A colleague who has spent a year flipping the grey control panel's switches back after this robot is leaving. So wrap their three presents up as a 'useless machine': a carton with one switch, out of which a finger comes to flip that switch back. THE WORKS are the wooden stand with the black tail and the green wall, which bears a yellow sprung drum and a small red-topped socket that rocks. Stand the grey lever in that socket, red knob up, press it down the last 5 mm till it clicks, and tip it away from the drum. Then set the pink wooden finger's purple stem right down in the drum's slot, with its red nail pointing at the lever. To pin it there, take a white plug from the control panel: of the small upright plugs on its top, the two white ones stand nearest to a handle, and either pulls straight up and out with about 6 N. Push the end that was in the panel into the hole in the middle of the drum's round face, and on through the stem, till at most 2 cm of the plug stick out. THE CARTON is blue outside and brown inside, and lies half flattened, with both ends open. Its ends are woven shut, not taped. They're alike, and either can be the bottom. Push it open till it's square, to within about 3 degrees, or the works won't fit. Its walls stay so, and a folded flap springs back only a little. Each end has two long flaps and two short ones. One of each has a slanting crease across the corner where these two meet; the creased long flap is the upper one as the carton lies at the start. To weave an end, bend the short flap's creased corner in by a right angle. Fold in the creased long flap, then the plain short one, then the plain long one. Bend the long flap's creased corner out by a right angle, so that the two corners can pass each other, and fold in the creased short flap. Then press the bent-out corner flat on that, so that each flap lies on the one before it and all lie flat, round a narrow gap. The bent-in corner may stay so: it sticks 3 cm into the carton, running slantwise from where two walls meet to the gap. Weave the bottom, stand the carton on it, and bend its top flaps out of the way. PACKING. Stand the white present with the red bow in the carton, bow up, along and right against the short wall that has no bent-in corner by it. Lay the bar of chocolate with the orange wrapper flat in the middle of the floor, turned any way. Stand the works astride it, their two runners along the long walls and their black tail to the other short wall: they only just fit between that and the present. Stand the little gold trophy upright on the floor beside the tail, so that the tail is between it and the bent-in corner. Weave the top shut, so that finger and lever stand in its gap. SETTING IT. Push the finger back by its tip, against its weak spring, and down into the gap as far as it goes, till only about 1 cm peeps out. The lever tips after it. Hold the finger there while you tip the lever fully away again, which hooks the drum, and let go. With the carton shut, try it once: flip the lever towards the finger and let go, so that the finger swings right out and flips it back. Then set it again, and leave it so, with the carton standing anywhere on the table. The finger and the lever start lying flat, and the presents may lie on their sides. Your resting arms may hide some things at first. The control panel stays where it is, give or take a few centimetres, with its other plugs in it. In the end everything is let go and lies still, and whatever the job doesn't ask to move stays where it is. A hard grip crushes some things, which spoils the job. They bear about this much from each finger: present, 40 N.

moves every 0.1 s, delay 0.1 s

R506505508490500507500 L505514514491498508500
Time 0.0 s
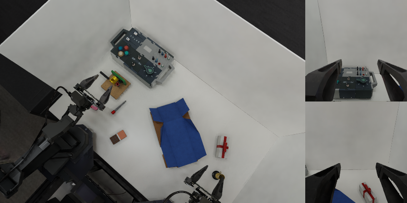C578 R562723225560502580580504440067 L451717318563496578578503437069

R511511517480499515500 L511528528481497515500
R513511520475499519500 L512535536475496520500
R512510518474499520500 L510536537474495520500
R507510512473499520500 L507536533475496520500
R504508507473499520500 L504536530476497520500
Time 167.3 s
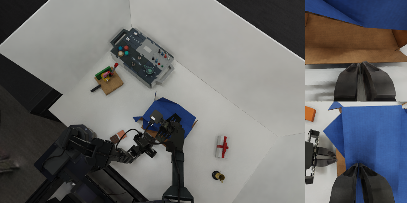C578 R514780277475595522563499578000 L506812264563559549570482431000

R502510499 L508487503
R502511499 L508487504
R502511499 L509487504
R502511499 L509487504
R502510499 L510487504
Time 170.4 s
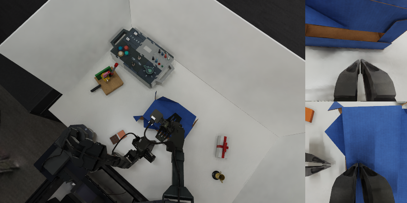C578 R515780278476594523563497577000 L504802257567556549569477432000

R501513495496499500500 L487459529505499492500
R501513495496499499500 L490455538506500491500
R502513496496499499500 L488455543508500491500
R501513495497499500500 L486455543509500491500
R501513496497499500500 L481458542511500492500
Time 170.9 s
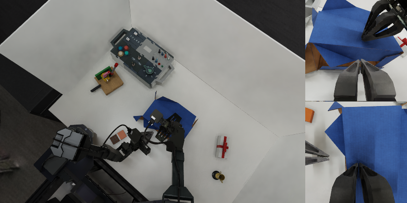C578 R515780278476594523563498577000 L501780271574540554566470431000

R501513496497499500500 L479459541513501492500
R501514495496499499500 L474463542516501494500
R502513495496499499500 L471465542518501494500
R501513495496499500500 L469471542522502497500
R501513495496499500500 L467477541526503500500
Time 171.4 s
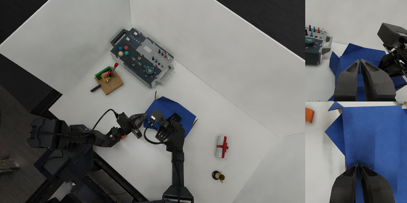C578 R515780278476594523563498577000 L492759291578515561563474427000

R501512495497499500500 L475502535525506508500
R502513495496499499500 L484526529523509514500
R502513496497499499500 L494554519514512519500
R501513495496499500500 L500570511505513520500
R501513495496499500500 L500580503497513519500
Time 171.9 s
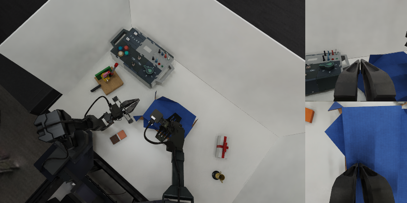C578 R515780278476594523563498577000 L484762308582504557557505418000

R501513495496499500500 L500579499493512516500
R502513495496499499500 L497579494490510514500
R502513495497499499500 L494578491489509513500
R501513495497499500500 L490577487487509511500
R501513495496499500500 L487577485486508510500
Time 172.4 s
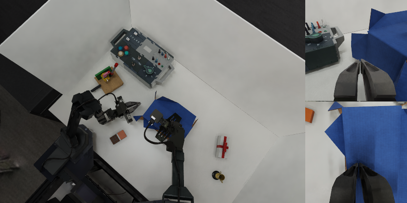C578 R515780278476594523563498577000 L484792309587525543543506410000

R501513495496499499500 L489552487490505507500
R502513495496499499500 L493528488495503505500
R501513495496499500500 L495513489498502504500
R501513495496499500500 L496510490498502503500
R501513495496499500500 L496510490498502503500
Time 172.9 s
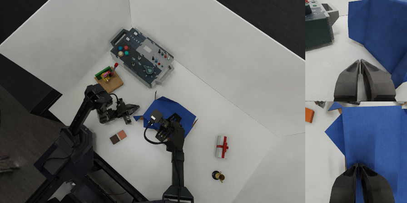C578 R515780278476594523563498577000 L482806308587532537539500408000

R502513495496499499500 L496509490498501503500
R502513495496499499500 L496507492499501503500
R501513495496499500500 L497504494
R501513495496499500500 L497503496
R501513495496499500500 L498502497
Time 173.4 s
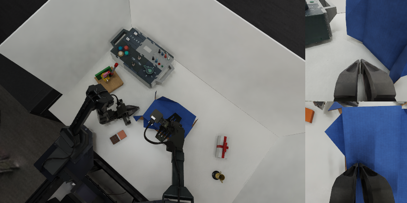C578 R515780278476594523563498577000 L481808306587534536538501407000

R501513495496499500500 L499501498
R502513495496499499500
R502513495496499499500
R501513495496499500500
R501513495496499500500
R501513495496499500500 L497499487
R502512496497499499500 L493499474499500500500
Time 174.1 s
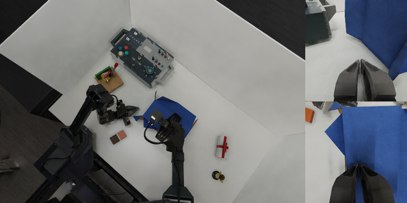C578 R515780278476594523563498577000 L481808305587535536538500407000

R502513495496499499500 L492498463
R501513495496499500500 L492497462
R501513495496499500500 L498497462
R501512495496499500500 L503497463
R502513495496499499500 L513498465
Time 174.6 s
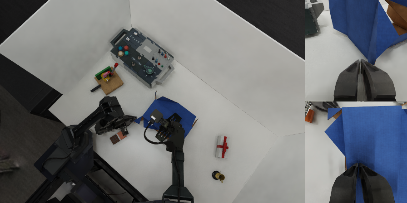C578 R515780278476594523563498577000 L479807290587535535537500407000

R502513495497499499500 L519498470
R501513496497499499500 L529497482
R501513496496499500500 L538495492
R501513495496499500500 L539495507499498498500
R501513496497499499500 L539495516499498497500
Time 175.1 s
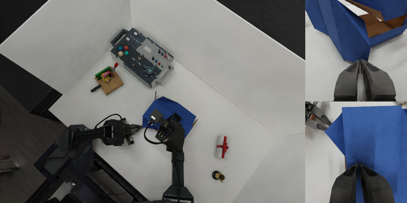C578 R515780278476594523563498577000 L488809279586538533536501407000

R501513496497499499500 L527495515500498497500
R501513495496499500500 L516494511500498497500
R501513495496499500500 L509493507500499497500
R501513495496499500500 L508492506500499497500
R501513496497500500500 L508492506500498497500
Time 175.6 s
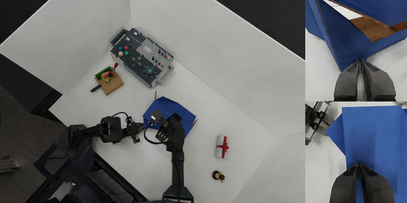C578 R515780278476594523563498577000 L494809281586539533535501407000

R501513496497500500500 L507493506500498497500
R502513495496499499500 L507493505501498497500
R502514494496499499500 L504495504
R501513495496499500500 L502497503
R501514495496499500500
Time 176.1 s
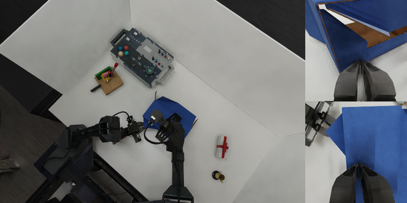C578 R515780278476594523563498577000 L496808282586537534537500407000

R501513496497499499500
R502512496497499499500
R501513495496499500500 L491484488
R501514495496499500500 L482470476
R501513495496499500500 L475461465
R501512495496499499500 L470463459499503502500
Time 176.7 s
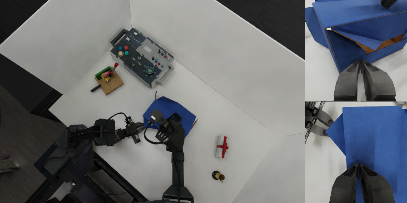C578 R515780278476594523563497577000 L494799280587534537539501408000

R502512495497499499500 L468464461499502502500
R501512495497499500500 L468465462499502503500
R501514495496499500500 L478478483498498510500
R501513495496499500500 L489490504497495517500
R501513495496499499500 L496494515495495519500
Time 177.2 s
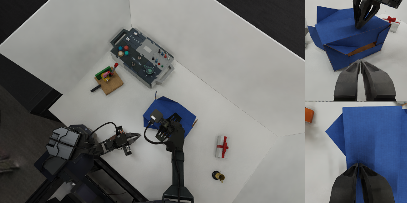C578 R515780278476594523563497577000 L485782267585537537539502408000

R501513495496499499500 L502490510492499518500
R501513495496499500500 L511490506491504513500
R501513495496499500500 L518493506492506509500
R501513495496499500500 L527503514495505505500
R501512495497499500500 L533512519498504503500
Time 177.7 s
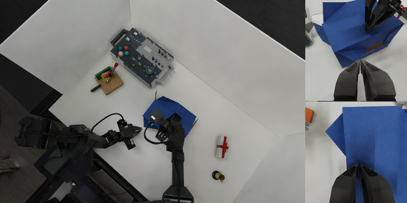C578 R515780278476594523563497577000 L488777274576556534540500408000

R501512495497499500500 L523515513500503503500
R501513495496499499500 L512512503501503503500
R502513495496499499500 L505509495500503503500
R501513495496499500500 L503508494500503502500
R501513495496499500500 L502508495499502502500
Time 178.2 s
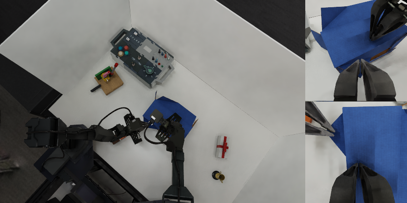C578 R515780278476594523563497577000 L495778279576556532539500408000

R501514495496499500500 L502508495500502502500
R501513495497499500500 L501506496
R502513495496499499500 L501503497
R501514495496499499500 L501501497
R501514495496499500500
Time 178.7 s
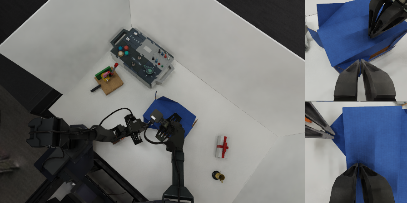C578 R515780278476594523563497577000 L495780278575558531538501407000

R501513495496499500500
R501513495496499500500
R502513495496499499500
R502513495496499499500 L495511500
R501513495497499500500 L490522499499500501500
R501513495497499500500 L487530505
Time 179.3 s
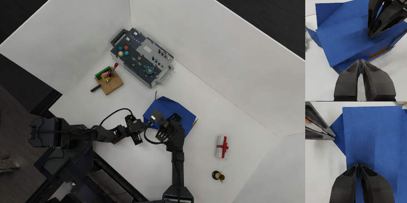C578 R515780278476594523563497577000 L495782278576557531538500408000

R501513495496500500500 L487533510
R502513495496499499500 L495527521
R501514494496499499500 L502520528
R501514495496499500500 L502511521
R501514495496499500500 L501504512
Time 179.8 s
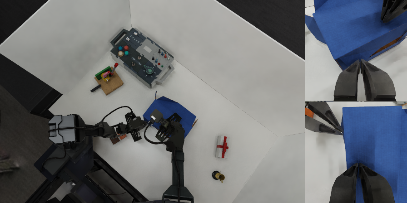C578 R515780278476594523563497577000 L494793283576558529536500407000

R501513495496499500500 L498501507
R502513495496499499500 L498500506
R501513495496499499500 L498500506
R501513495496499500500 L498500506
R501512495497499500500 L499499505
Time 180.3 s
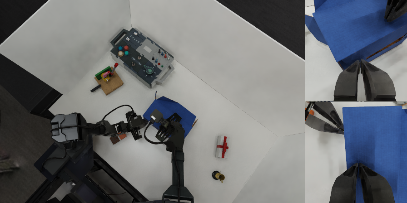C578 R515780278476594523563497577000 L495793284576559529535501406000

R501512495496499500500 L498500505
R501513495496500500500 L499500505
R502513495496499499500 L499500503
R501513494496499499500
R501513494496499500500
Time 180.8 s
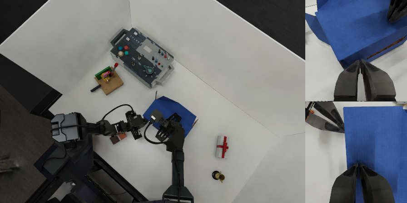C578 R515780278476594523563497577000 L494793285575559530537500407000

R501513494496499500500
R501512494496499500500
R504513494496499499500
R506513493496499499500
R508513492496499500500
R509514492496499500500
R509514492496500500500
R508514492496500499500 L500500498
R508515492496500499500 L500500497
R508515492496500499500 L500500497
R508515492496500499500 L500500498
R508515492496500499500 L500500498
R508515493496500499500 L500500498
R508516492496500499500
R508516492496500499500
R508516492496500499500
R508516492495500499500
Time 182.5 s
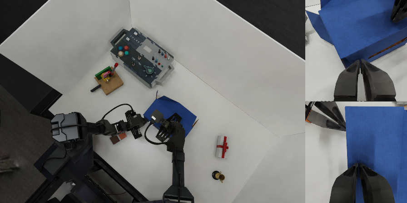C578 R515780278475594524563497578000 L494794286575559531538500407000

R508516492495500499500
R508516492496500499500
R508515493496500499500
R508516492496500499500
R508516492496500499500
R510516490495500499500
R512516488495500499500
R515516487495500499500
R516516486495500500500
R514516487495500500500
R512516489495500499500
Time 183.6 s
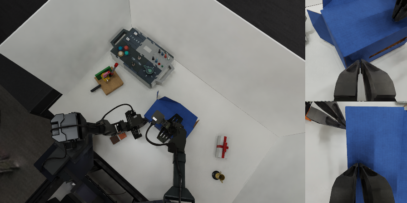C578 R516780277475594524563497578000 L494793286575559530537500407000

R510516491495500499500
R510516491496500499500
R509516491496500499500
R509516491495500499500
R509516491495500499500
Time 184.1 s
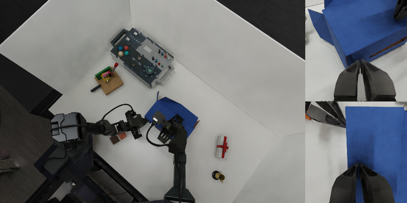C578 R517780277475594524563497578000 L494793285575559530537500407000

R509516491495500499500
R509516491495500499500
R509516491495500499500
R509516491495500499500
R509516491495500499500
R509515492496500499500
R509516492495500499500
R509515492496500499500
R509516492495500499500
R509515492496500499500
R509516492495500499500
R509515492496500499500
R509516492495500499500
R509515492496500499500
R509516492495500499500
R509515492496500499500
R508515493496500499500 L494496497
R506514494496500499500 L488492496
R504514495495500499500 L485489494
R503513496495500499500 L484488492
R503514496495500499500 L489493493
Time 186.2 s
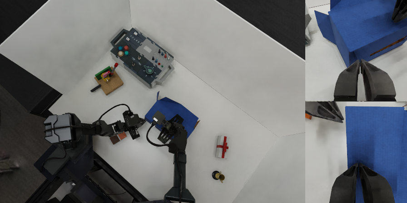C578 R517780276475594523563497578000 L491790285575558531538500408000

R503513496496500500500 L495498496
R503505496496500500500 L498501498
R503498497497500499500 L499502498
R503494497497500499500 L499501499
R503495499 L499502499
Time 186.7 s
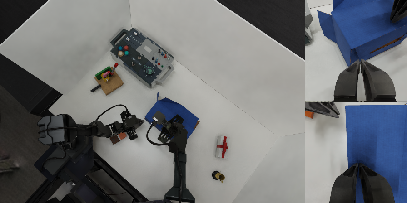C578 R517780275476595520563500578000 L489789284575558531538499408000

R502491502 L499502499
R502487505
R502485505
R502486505
R502486505
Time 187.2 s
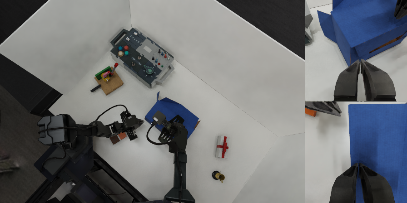C578 R518778274476595518563501578000 L489789284575558531538500407000

R502486506
R502487505
R502490505
R502494505
R501494505
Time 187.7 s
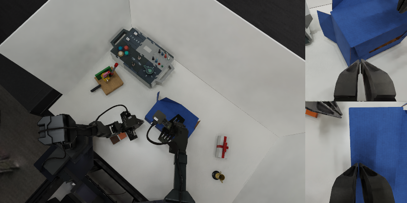C578 R518775274476595518563501578000 L489789284575558531538500407000

R501495505
R501497503
R501497503
hold
hold
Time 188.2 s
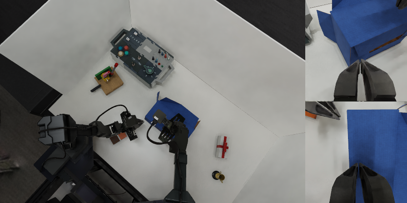C578 R518774275476595519563500578000 L489789284575558531538500407000

hold
hold
R503511504
R506523507
R506528505
R504526503
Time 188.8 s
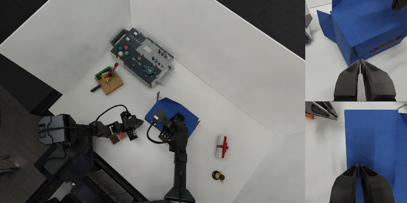C578 R518776277476595520563499578000 L489789284575558531538500407000

R502519501
R499514500
R497510499
R496508501
R496502501
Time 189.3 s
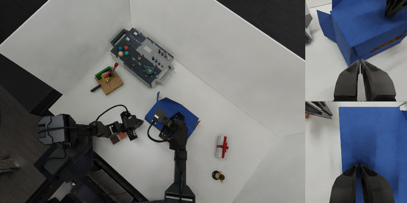C578 R519780279477595521563498578000 L489789284575558531538500407000

R496496500
R496482499
R497471500
R497475500
R498487500
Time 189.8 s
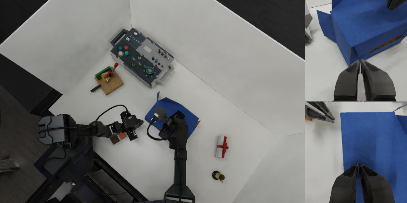C578 R518774279476595519563500577000 L489789284575558531538500407000

R497497500
R498498500
R498498500
R498499500
R498499500
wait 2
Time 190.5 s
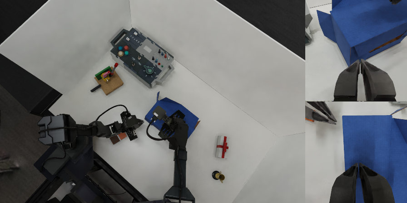C578 R518772279476595520563500578000 L489789284575558531538500407000

hold
R515487486 L493480497
R529475473 L486460493
R540468460 L504454497498500498500
R545470453 L524460502495500498500
R539472449 L547467509492500500500
R534474446 L558470513490500503500
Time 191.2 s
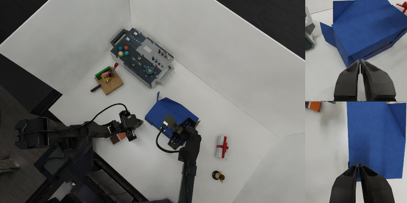C578 R529759267477595521563498578000 L491776282575560528536498407000

R529477443 L563472516489501506500
R526479441497500502500 L561474513487503507500
R516490460497500502500 L543480512491501505500
R507500479497501502500 L542479517495506509500
R501507493 L548475521496512512500
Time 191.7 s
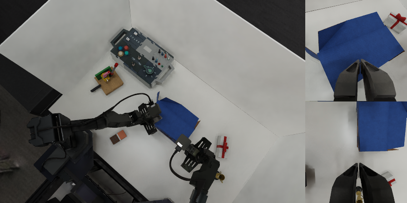C578 R540747247477595521563498578000 L513768286569571514534486407000

R500509495497500502500 L547472527496517515515
R500509496 L541472530497520516515
R501509496 L528476531497523517523
R501508497 L519478532497524517515
R502506499 L505483534496524517509
